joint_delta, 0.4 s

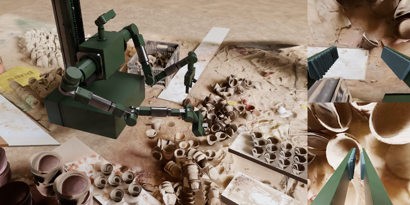R joints 149 -108 -98 -27 12 61 8, 678 36 35, 36 36 -86, 19 -93 -31, 9. L joints -123 -114 73 -101 36 124 26, 475 395 128, 0 0 -100, -2 -100 0, 86. Camera 873 -1470 1294, -28 78 -56, 94 34 0

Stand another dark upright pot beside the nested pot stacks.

R498500500483498514503491 L503497502498501499499500
